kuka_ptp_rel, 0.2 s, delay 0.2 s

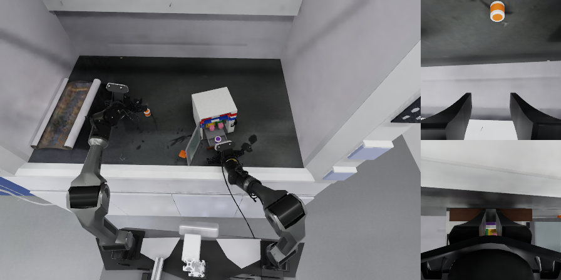R joints 36 102 -51 40 -20 -30, 413 -65 28, 82 30 -50, -34 94 0, 14. L joints 7 101 -92 -22 32 26, 522 309 202, 84 -11 -53, 12 99 0, 46. Camera -86 -37 940, 51 2 -86, 6 -100 1

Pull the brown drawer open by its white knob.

R: PTP_REL {A1 0.20, A2 -0.72, A3 0.84, A4 0.21, A5 -0.17, A6 -0.07}
R: GRIP(8.0)
L: GRIP(46.1)
